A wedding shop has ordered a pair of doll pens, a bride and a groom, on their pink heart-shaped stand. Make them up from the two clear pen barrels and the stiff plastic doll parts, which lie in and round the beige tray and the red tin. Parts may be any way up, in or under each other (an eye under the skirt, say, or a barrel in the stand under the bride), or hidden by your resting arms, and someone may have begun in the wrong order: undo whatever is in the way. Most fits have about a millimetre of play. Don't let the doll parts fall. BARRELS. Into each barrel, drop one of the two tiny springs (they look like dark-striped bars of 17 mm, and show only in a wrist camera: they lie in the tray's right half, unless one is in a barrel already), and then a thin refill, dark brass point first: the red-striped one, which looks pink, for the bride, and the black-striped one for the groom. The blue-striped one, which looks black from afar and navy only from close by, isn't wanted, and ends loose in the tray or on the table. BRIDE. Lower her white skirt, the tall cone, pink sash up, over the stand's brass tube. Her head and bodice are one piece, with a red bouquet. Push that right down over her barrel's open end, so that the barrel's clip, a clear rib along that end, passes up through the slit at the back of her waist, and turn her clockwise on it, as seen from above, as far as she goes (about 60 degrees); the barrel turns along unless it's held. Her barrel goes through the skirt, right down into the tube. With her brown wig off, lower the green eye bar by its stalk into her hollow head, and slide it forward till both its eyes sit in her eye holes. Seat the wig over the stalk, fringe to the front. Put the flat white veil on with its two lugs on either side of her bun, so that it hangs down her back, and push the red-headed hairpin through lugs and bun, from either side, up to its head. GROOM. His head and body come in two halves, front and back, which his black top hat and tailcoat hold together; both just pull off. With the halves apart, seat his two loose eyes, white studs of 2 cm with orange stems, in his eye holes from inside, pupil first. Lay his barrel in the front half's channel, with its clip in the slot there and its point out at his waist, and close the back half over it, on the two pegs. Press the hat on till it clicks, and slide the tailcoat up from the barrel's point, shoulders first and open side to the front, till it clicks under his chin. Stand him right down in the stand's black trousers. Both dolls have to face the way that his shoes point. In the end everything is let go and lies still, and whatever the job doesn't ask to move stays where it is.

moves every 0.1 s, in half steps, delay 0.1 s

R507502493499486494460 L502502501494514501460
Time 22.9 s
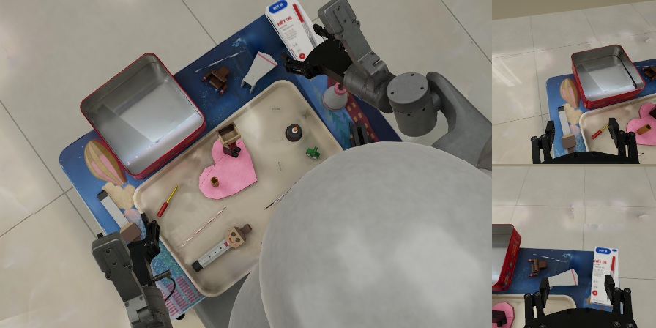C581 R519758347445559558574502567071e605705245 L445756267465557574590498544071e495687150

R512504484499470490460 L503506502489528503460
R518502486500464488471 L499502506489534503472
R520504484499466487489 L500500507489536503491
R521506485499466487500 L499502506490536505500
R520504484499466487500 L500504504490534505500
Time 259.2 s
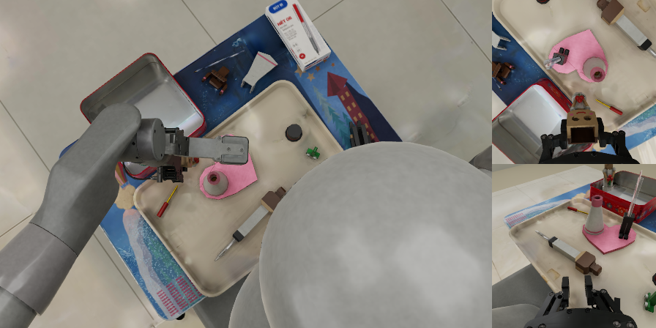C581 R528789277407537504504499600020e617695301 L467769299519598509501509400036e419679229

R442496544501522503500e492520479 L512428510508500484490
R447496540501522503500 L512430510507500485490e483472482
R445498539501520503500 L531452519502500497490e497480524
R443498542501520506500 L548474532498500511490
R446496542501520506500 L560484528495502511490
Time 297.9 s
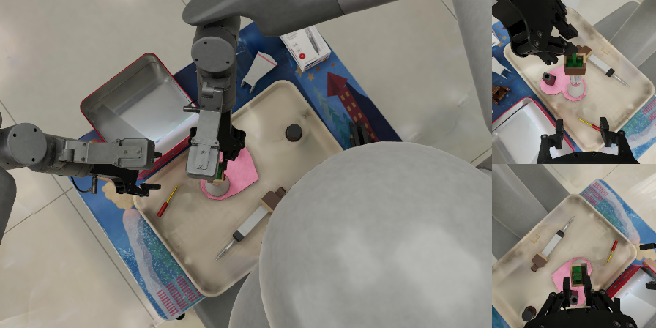C581 R484753292497586449400501507017e558664342 L457760291565576500499500400048e413663228

hold
hold
R499520521504508500540
R498540544509516501540
R500552557510518499537
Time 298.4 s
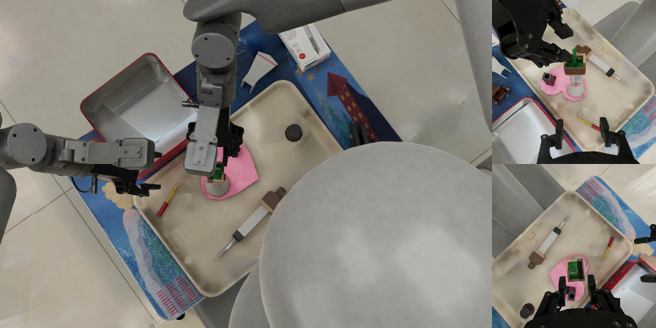C581 R483754295494587451401500511037e559664342 L457760291565576500499500400048e413663228

R501552555510518499518
R499552554510518499507
R501552555509518501500
R501552555509520501500
R503554556510520499500
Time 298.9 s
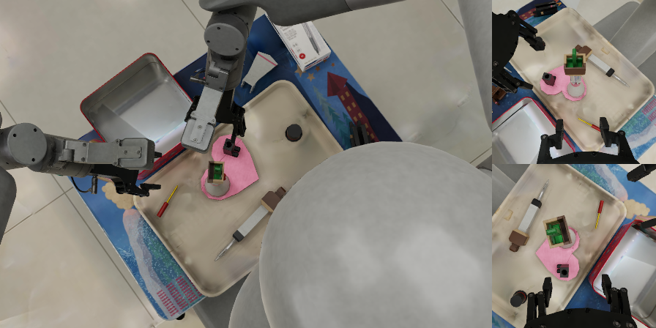C581 R482767309486591460404497527064e561667342 L457760291565576500499500400048e413663228

R501552555510518499500
R500552552510518499500
R499552551510518499500
R500552549509516501500
R500552552509516501500
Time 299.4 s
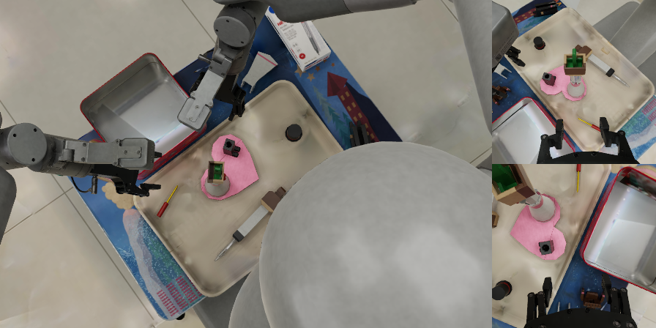C581 R481779324480594471410494543064e562672340 L457760291565576500499500400048e413663228

R501552550508518498500
R499548547508516498500e495534485
R497532527504510500500e499526487
R497526520503508502500
R495524523504508500500
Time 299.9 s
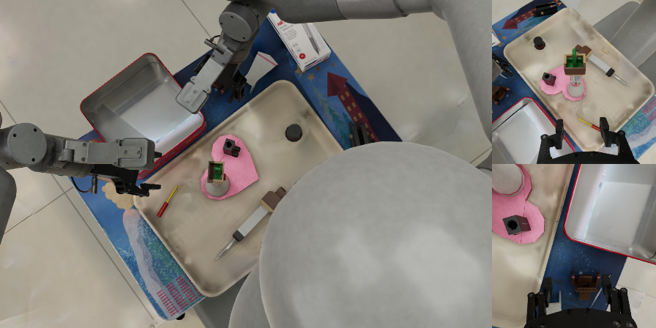C581 R481790335477595481416490554064e561678337 L457760291565576500499500400048e413663228

R498524522504508500500
R497518517504506500500
R500516512503506499500
R498512511
R498512511502504501500
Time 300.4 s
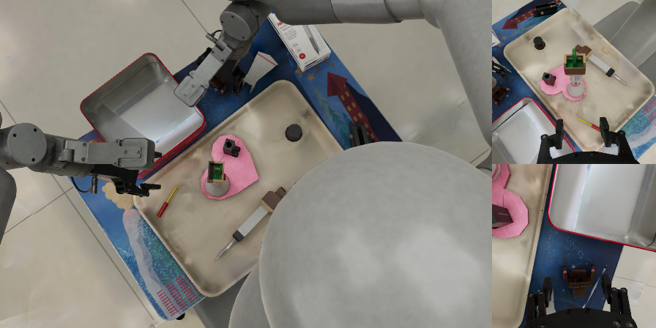C581 R481794341476596485419489558064e559681336 L457760291565576500499500400048e413663228

R496512510
R499512506502504501500
R497510508
R498506503
hold
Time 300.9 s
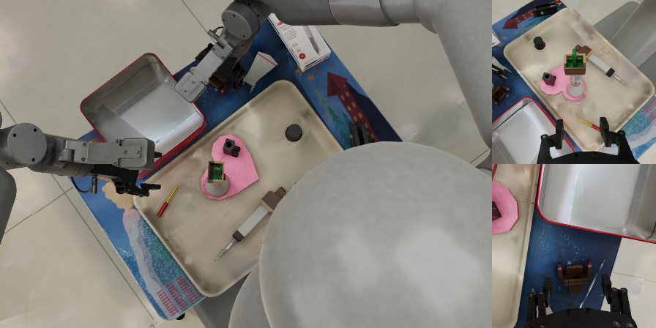C581 R481797344475596488421487560064e558682335 L457760291565576500499500400048e413663228

R498500496
R498502496
R498500496
hold
hold
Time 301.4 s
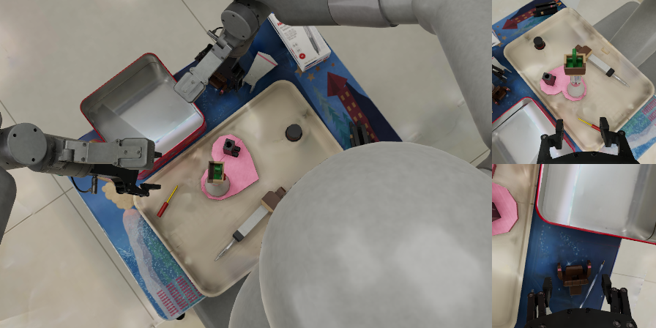C581 R481797343475596487421487560064e558682335 L457760291565576500499500400048e413663228

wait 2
R500512500
R497522501
R498528496
R498528496
R499528497
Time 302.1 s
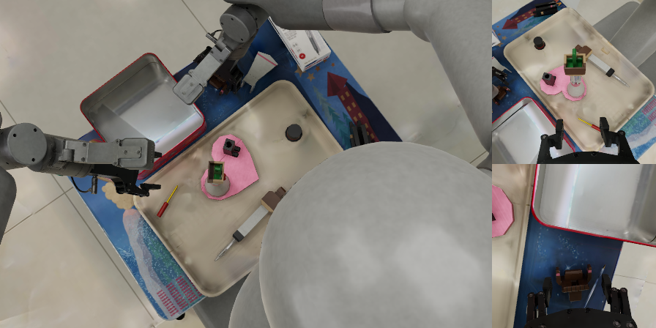C581 R480801343474596487421487561064e555685333 L457760291565576500499500400048e413663228

R499526497
R501520498
R501516498
R500516500
R501518498
